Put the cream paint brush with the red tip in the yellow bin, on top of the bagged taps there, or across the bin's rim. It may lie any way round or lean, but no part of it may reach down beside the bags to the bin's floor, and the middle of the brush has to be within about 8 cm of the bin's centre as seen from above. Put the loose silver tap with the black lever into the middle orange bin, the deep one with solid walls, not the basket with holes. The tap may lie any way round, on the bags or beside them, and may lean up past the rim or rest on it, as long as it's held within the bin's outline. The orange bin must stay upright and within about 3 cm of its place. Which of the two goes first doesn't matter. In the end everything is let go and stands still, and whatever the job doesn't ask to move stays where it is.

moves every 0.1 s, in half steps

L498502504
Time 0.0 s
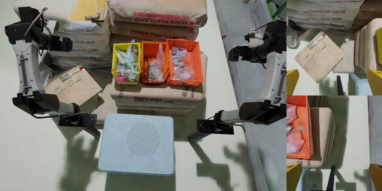C566 R620668376499589545600503497094 L400664387501587550600502495094

L491512516498504502500
L480526537494510506500
L469544560490518510500
L455562574487524513500
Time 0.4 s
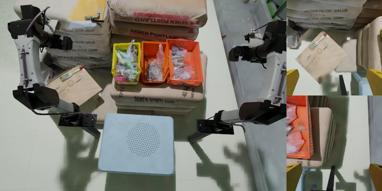C566 R620668376499589545600503497094 L397669393500589546600504491094

L444578583487532513500
L432592587487538515500
L424610586485544513500
L420628580484550511500
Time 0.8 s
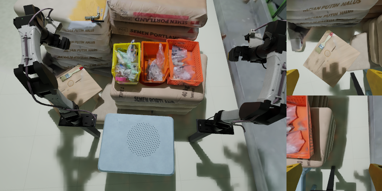C566 R620668376499589545600503497094 L384687408500593536597509477094

L413644572484554509500
L411656560486556505500
L410666546486558503500
L413672532490558500500
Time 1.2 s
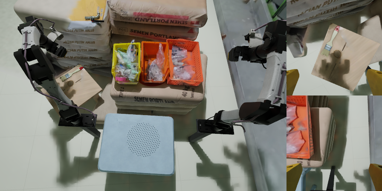C566 R620668376499589545600503497094 L368717416505597524589507455094

L419670520494558498500
L426662505498556496500
L438656495500554492500
L447642488504550492500
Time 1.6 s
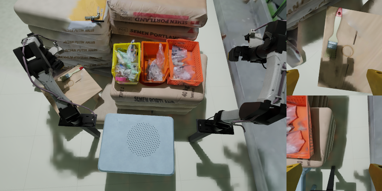C566 R620668376499589545600503497094 L355747414512598514576500435094

L459622488506544492500
L468596491510538494500
L478572495510530494500
L486542503510522496500
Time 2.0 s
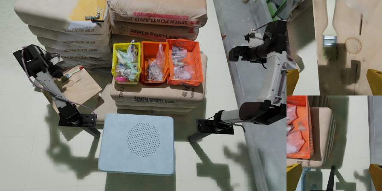C566 R620668376499589545600503497094 L350764409518598511565496424094

L492518510510516496500
L495502518510510498500
L495496520510506498500
L495496520510504498500
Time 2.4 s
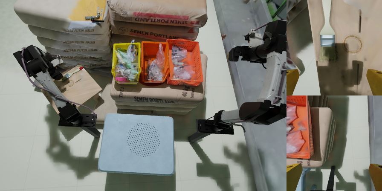C566 R620668376499589545600503497094 L350766409519598510562496421094

L495496520510502498500
L495496518510502498500
L495496518508502498500
L497496516508502496500
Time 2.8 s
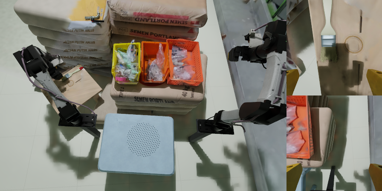C566 R620668376499589545600503497094 L350766409518598511561497421094

L495496516508502496500
L495496518508502498500
L495496518508502498500
L495496516508502498500
L495496516508502498500
L495496516508502498500
L495496516508502498500
L495496516508502496500
L495496516508502496500
L497498514506502498500
L497498512
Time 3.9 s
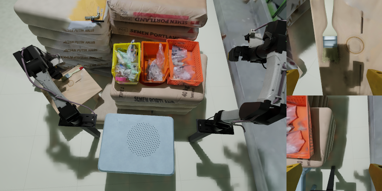C566 R620668376499589545600503497094 L350766410519597512561498421094

L496498510
L498498510
L498498510
L498498510
L498498510
L498498510
L498498510
L498500510
L498500510
L498500506
L498498504
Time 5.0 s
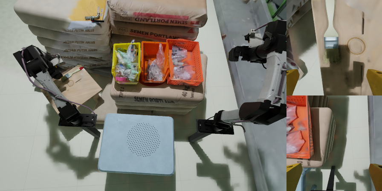C566 R620668376499589545600503497094 L350766411519597513561499420094

L498498504
L498498504
L498498504
L498498504
L498498504
L498498504
L498500504
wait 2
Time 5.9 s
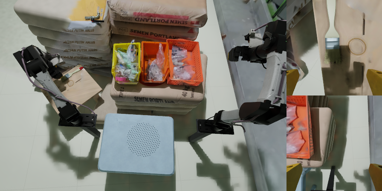C566 R620668376499589545600503497094 L349766411520597514560499420094

hold
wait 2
L504524506500498500485
L509548512500498500485
L517568515500498498477
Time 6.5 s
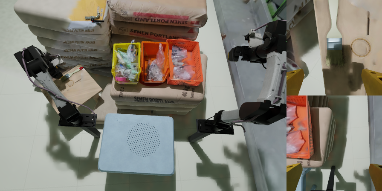C566 R620668376499589545600503497094 L349770412519597515560500420076

L523574515498498498484
L519546513498496498492
L521538517500496500492
L517534523502498502493
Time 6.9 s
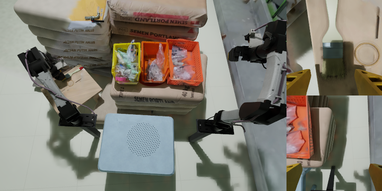C566 R620668376499589545600503497094 L350780413519597515561500421059

L517530519
L521532511
L519528511
L515522513
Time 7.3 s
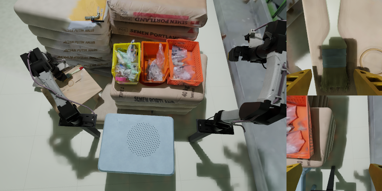C566 R620668376499589545600503497094 L351785414520597515561500421057

L515518513
L515516513
L515514513
L515516511
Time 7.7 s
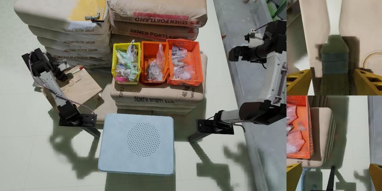C566 R620668376499589545600503497094 L352788415520597515561500421057

L514516509
L514514509
L514512509
L513508511
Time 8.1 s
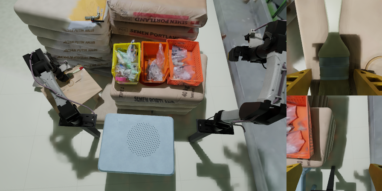C566 R620668376499589545600503497094 L352790415520597515561500421057

L512504509
L512502507
L512502507
L512504505
L512502505
L512502505
L512504505
L514504505
L512502505
L512502505
L512502505
L512504505
L516504507
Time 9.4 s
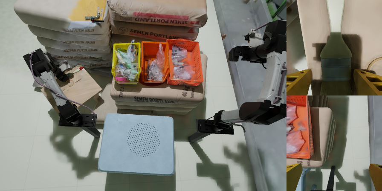C566 R620668376499589545600503497094 L352790416519597515561500421057

L518504509
L520504507
L520504507
L514504501
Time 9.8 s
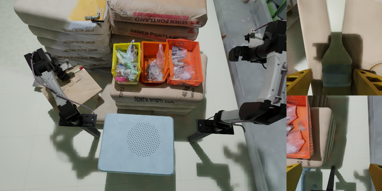C566 R620668376499589545600503497094 L354790417519597515561500421057

L508504498
L506504496498498498460
L506504496498498498460
L506504498498498498462
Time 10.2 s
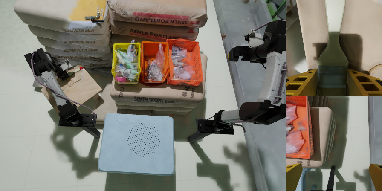C566 R620668376499589545600503497094 L354790417519597515561500421038

L506504498498498498463
L506504498498498498463
L504484496
L504464496
L502430498498502500490
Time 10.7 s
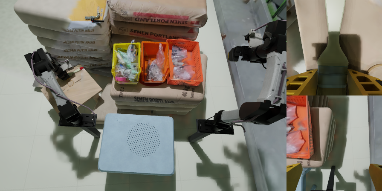C566 R620668376499589545600503497094 L355790416521597513561498421038

L500398498
L494360508506506506490
L493336512510508508490
L500336504510510508490
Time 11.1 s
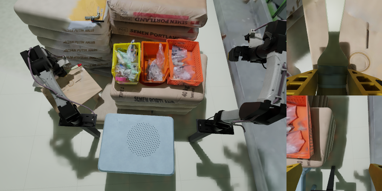C566 R620668376499589545600503497094 L356773415522597511560496420038

L510346494508510508490
L521354483506510506490
L527358479506510504490
L533358478506512506490
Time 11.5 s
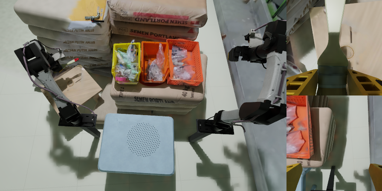C566 R620668376499589545600503497094 L357754413522597511558496419038

L535358480508512506490
L539358478506512506490
L539360476506512506490
L537360478508512506490
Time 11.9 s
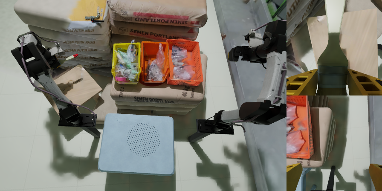C566 R620668376499589545600503497094 L364733407524597509555494417037

L531356485510512508490
L528350491514512509490
L528348491514512509490
L528354489514512509490
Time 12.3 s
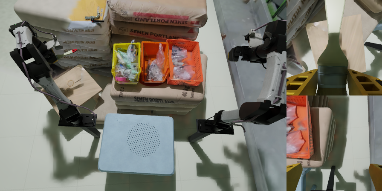C566 R620668376499589545600503497094 L369713404524597507552493415037

L528364489514512509490
L520404493514510509490
L512438497512508507490
L508464498508506506490
